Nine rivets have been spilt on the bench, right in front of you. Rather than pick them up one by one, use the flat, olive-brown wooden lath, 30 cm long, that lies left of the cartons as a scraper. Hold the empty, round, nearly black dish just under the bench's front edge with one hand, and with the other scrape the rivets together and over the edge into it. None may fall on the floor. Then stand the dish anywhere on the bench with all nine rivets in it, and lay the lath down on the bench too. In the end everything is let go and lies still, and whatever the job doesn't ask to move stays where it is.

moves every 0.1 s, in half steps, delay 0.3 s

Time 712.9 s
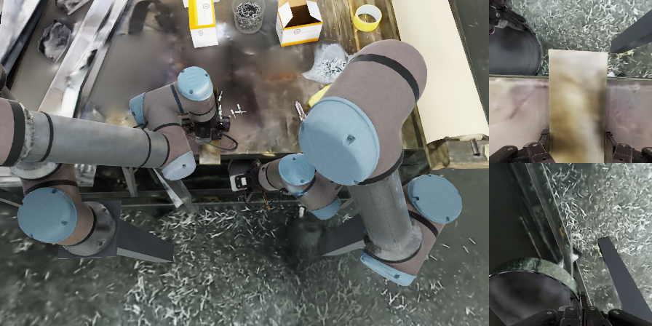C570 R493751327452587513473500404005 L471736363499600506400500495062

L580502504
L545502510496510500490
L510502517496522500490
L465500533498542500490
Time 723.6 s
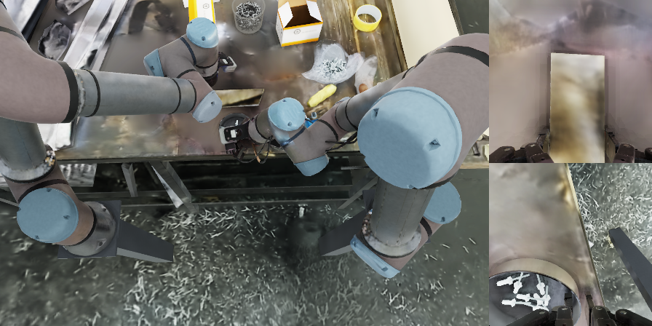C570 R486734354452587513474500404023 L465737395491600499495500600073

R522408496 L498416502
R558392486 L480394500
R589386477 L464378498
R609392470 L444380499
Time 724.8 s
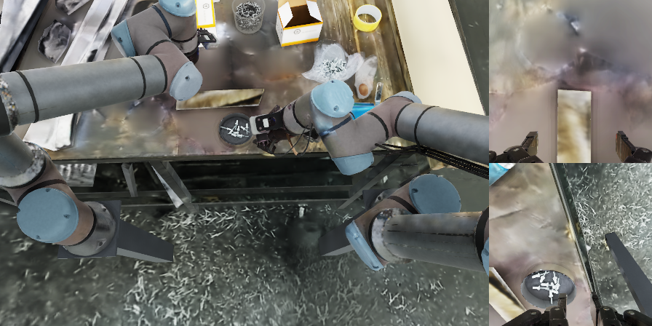C570 R507709348452587513473500404029 L455711394491600499495500600087

L496498500
hold
hold
hold
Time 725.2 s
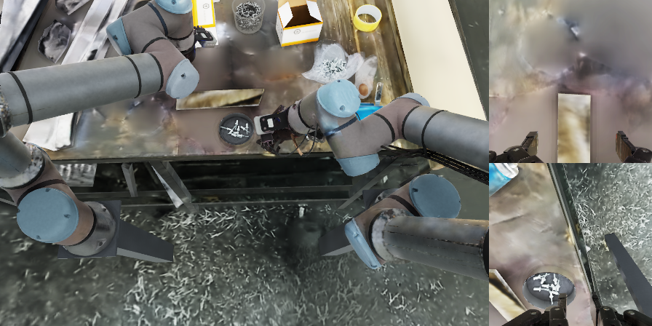C570 R509707348452587513473500404029 L453709394491600499495500600087

hold
hold
hold
hold
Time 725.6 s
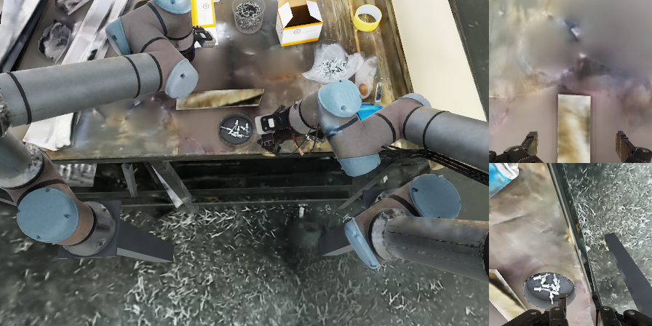C570 R509707348452587513474500404029 L453709394491600499495500600087

hold
hold
hold
hold
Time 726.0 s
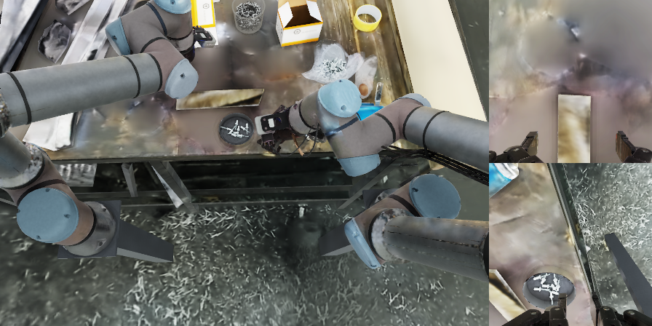C570 R509707348452587513474500404029 L453709394491600499495500600087

hold
hold
hold
hold
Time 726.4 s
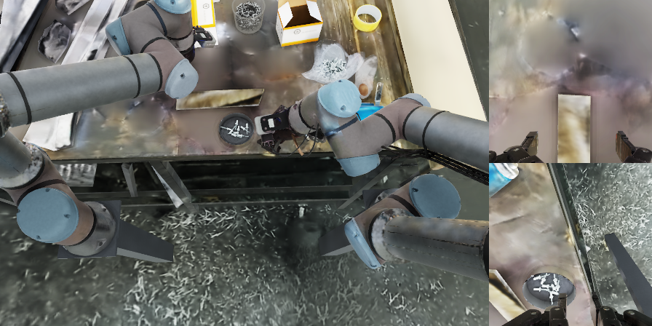C570 R509707348452587513474500404029 L453709394491600499495500600087

done
